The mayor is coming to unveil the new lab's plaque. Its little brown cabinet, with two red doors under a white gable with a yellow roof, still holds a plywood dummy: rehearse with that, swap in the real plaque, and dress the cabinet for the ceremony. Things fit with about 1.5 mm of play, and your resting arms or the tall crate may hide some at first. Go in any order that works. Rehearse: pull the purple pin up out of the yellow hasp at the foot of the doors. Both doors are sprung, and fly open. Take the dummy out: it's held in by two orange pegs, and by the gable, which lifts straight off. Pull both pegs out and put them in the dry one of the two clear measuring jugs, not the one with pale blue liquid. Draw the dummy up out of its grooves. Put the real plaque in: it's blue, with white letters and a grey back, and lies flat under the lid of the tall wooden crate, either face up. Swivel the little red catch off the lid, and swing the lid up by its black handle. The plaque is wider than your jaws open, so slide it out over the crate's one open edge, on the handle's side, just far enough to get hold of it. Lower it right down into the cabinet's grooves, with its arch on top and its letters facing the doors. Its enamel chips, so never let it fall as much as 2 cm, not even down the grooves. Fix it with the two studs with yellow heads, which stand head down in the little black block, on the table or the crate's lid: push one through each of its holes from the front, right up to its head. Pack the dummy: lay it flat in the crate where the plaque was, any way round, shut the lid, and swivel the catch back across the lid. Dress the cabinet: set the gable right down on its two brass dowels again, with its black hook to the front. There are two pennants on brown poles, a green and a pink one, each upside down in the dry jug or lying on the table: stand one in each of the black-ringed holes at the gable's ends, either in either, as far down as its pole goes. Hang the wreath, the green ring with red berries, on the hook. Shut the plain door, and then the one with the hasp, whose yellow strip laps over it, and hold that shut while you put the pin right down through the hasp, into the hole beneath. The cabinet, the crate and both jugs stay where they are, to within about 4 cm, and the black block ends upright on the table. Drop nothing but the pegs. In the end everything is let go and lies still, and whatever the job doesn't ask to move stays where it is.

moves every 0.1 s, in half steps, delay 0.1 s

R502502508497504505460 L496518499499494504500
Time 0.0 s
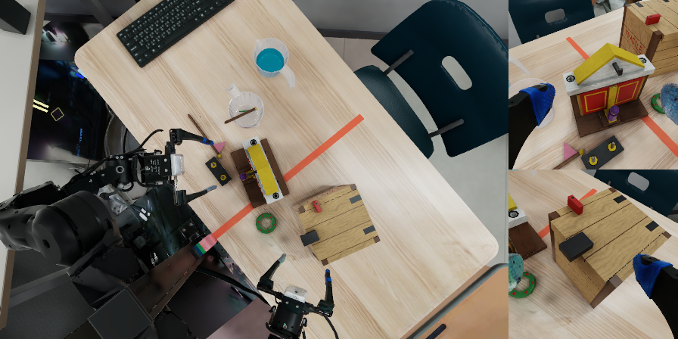C586 R526718213538539584593482467093e467684135 L476716266595529507507502400092e382683237

R503506514491508508460 L493536493496488509500
R503502526490512512460 L490558490491480514500
R504504532487516517460 L485574487487474519500
R503500526492512510460 L489558486491482514500
R502500528492512510471 L491556484490484512500
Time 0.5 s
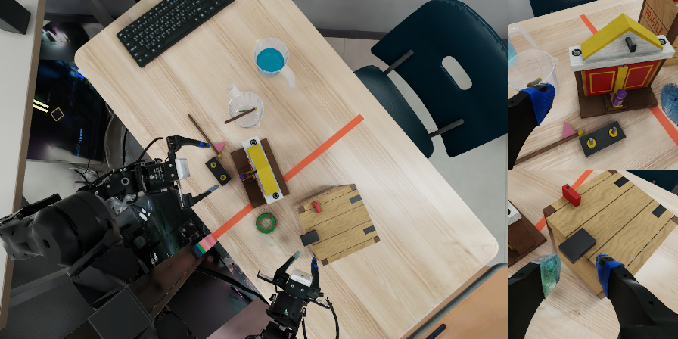C586 R527720217541551576591487460021e469689139 L475726266590538521522501402092e384685231

R504508530487516517488 L487568488491476516500
R504498530492512512500 L489558486490482512500
R503502528490512512500 L491556485490482512500
R502508530487516517500 L488568490491476516500
R503500528492512512500 L493556485490482512500
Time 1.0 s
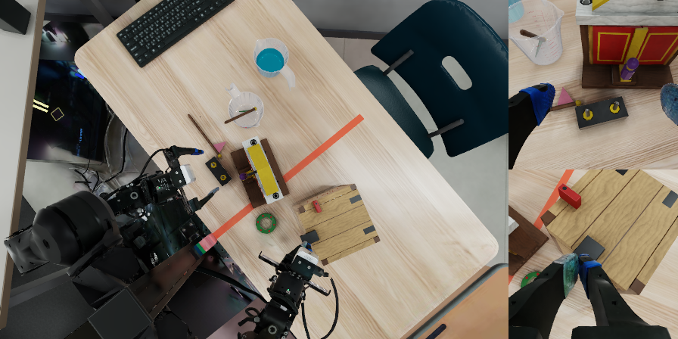C586 R528722224542566562585494448000e473697149 L470742265578551537543500410092e389688223

R503502526492512512500 L495550487492484512500
R504508522488514513500 L494548491492484512500
R503506524490510512500 L495548487492486510500e515514501
R502506518492508510500 L496536491495490507500e508512509
R504506518494510509500 L500530488493494505500
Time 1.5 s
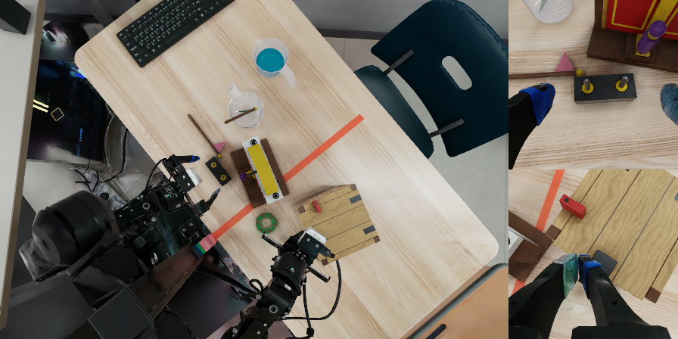C586 R528723229541574553581497442000e478702159 L468752264567559544555500416092e393691220

R502508518492510510500 L498526492495492505500
R501506516492508510500 L498522492495494505500
R501504514493508507500 L500520490495496505500e501508514
R502504512495508505500 L501518494e498506519
R501506514495506507500e524498516 L503512493
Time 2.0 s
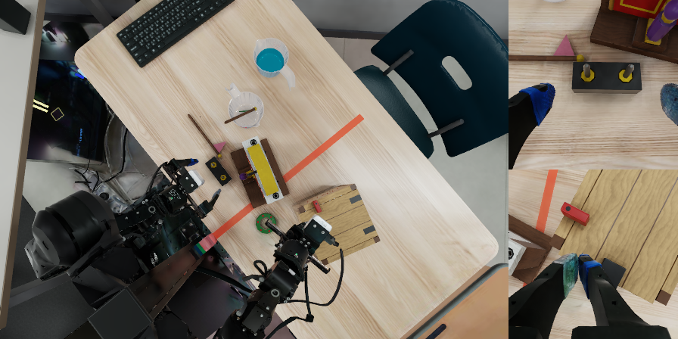C586 R529724233539580545576499435000e482703168 L468757263562563547560500420092e395692220

R503508514494506509500e530498517 L501506496
R504506509493506505500 L501502496
R501504504495504503500 L501502496
L501502496e496502513
L502502498e496502513
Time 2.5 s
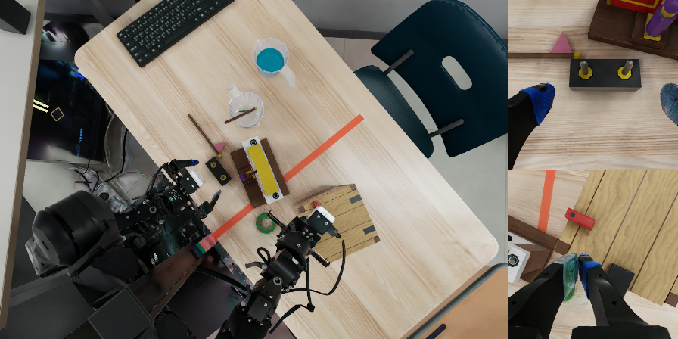C586 R529724235537584540574500432000e485703171 L468758262562564546560500420092e395693221

hold
hold
hold
hold
R506520511 L505520503500498500500
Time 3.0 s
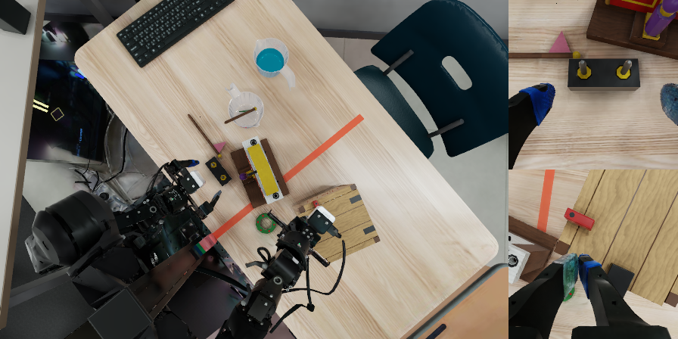C586 R529725235537584540574500432000e486703172 L468758262562564546559500420092e395693223

R512540520 L510540508
R518536519 L515544513
R523520514 L519536515
R531506510e529492502 L524528516
R533502504e530492498 L525524515e524520528
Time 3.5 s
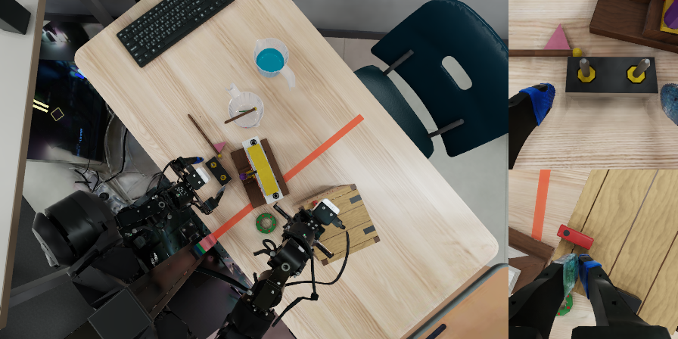C586 R533731239536584540573500432000e487703175 L470766266561564547560501420092e400697225

R536500507 L518512511500498498468e513512524
R532498516 L507504505500502500468
R525496524 L500502500500500502481
R516498529 L498500500500500502481
R508500519 L498500500500500500481
